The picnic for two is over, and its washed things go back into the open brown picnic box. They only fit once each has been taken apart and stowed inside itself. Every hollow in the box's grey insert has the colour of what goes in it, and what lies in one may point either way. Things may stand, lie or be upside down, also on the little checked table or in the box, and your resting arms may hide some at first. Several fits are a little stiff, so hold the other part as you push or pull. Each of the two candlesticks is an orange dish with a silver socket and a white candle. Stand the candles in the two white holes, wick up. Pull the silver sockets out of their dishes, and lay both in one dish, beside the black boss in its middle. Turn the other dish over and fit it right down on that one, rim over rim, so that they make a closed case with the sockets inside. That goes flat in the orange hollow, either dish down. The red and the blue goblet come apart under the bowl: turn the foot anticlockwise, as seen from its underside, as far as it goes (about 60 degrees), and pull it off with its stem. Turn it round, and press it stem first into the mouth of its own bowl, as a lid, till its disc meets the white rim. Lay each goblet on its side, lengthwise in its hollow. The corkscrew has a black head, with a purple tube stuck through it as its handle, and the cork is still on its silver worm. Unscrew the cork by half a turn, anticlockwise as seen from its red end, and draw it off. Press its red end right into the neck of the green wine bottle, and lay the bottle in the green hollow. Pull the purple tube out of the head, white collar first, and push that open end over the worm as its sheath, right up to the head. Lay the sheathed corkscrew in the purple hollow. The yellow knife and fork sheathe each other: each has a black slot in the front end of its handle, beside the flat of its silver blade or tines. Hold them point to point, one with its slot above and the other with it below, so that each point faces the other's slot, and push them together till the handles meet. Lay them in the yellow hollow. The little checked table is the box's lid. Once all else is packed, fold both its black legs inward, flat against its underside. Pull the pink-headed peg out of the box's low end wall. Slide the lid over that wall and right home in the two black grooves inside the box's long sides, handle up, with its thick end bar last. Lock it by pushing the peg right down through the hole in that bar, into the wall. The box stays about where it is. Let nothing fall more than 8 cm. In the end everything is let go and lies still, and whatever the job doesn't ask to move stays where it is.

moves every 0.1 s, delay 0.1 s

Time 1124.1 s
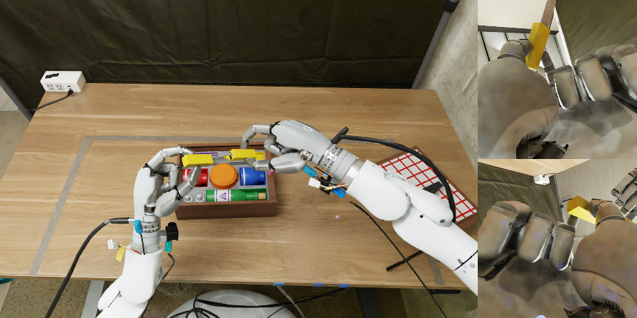C553 R507637361421562503520529407016e616627263 L483625348590465527462469587016e420658240

R503503501 L507503496
R501502501 L506502496
L505502497
L505502497
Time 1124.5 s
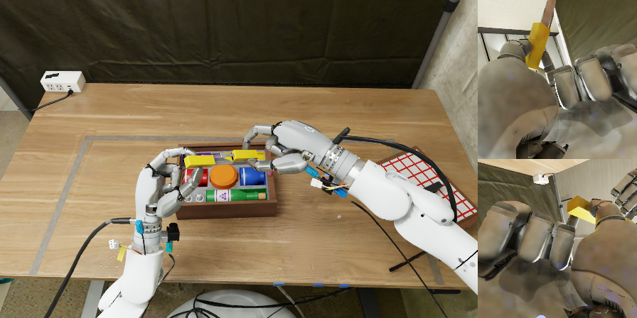C553 R508638361421561502521530407016e616628263 L483626348590466526463469587016e420658240

L505501497
L505501497
L505501497
L505501497
L505501497
R502501501 L505501497
R503502502 L505501497
R503504498499500500490 L504501497
R503506495498499501490 L504500497
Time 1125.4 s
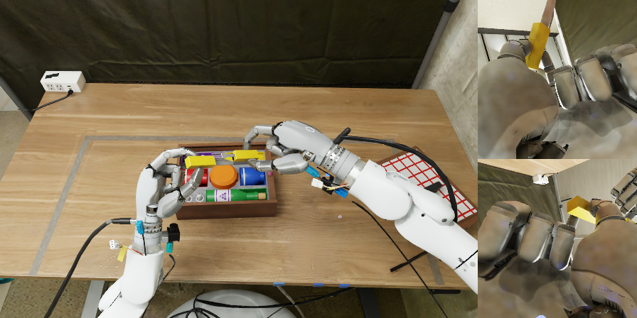C553 R508638361421561502521530407016e616628263 L484626348591466526463469588016e420658240

R503507492497498502490 L503500497
R501508490497497502490 L501500498
R499507492498497500490
R498505493 L498500501
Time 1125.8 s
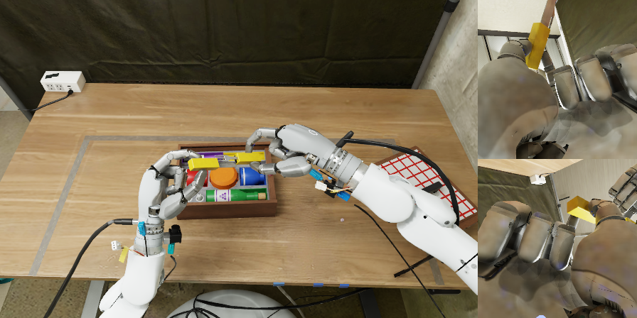C553 R509639360419559499521528406016e616628262 L485626347591467524465468588016e420658240

R496504494 L498499502
R495503493 L498499502
R495503492 L498499501
R495503491
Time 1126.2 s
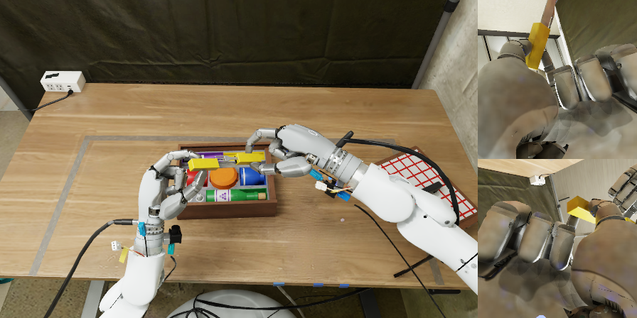C553 R509639360419559499521527406016e616628262 L485626347591467525465468588016e420658240

R495504492
R495505492
R495505493
R494505494
R494505495
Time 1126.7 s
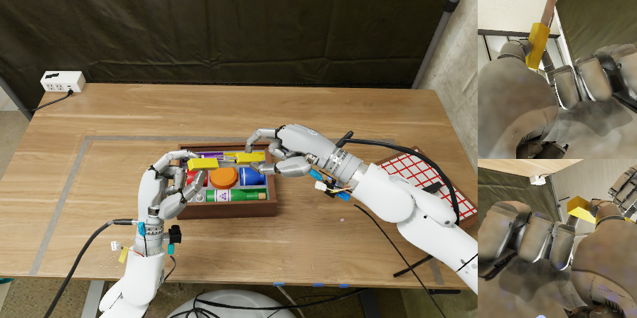C553 R509639360419559499521528406016e616627262 L485626347591467525464468588016e420658240

R495504495
R497503494
R497502494
R498502493
